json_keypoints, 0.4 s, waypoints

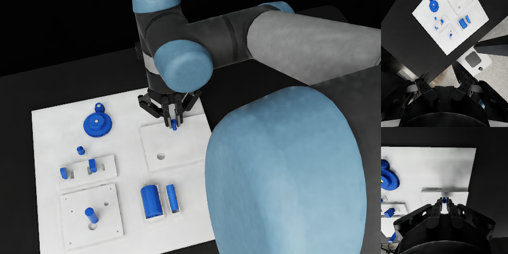R 573 -93 54, -20 -1 -98, -5 -100 2, 12. L 326 249 324, 1 1 -100, -69 -73 -2, 85. Camera 149 6 757, 48 -16 -86, -30 -95 1
{"right": {"points": [596.4, -91.5, 171.7, 573.3, -77.1, 53.8, 571.9, -108.7, 54.5]}, "left": {"points": [324.7, 247.5, 444.0, 289.5, 211.1, 323.2, 361.6, 287.3, 324.8]}}

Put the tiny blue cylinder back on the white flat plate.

{"right": {"points": [576.4, -92.5, 172.2, 569.3, -83.3, 52.3, 568.3, -103.3, 52.5]}, "left": {"points": [324.6, 247.5, 443.9, 289.5, 211.1, 323.1, 361.6, 287.4, 324.7]}}
